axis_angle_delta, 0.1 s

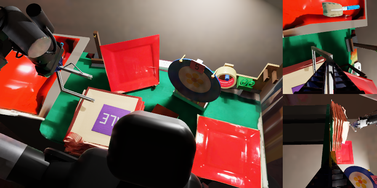R 154 -126 1, 39 92 0, -1 0 100, 3. L 366 382 244, 38 19 -90, 92 -13 36, 15. Camera -76 -40 843, 55 13 -83, 24 -97 0

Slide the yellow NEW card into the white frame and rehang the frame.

right position: -0.2 0.0 1.9; gripper: 0.0
left position: 0.0 0.0 0.0; gripper: 0.0
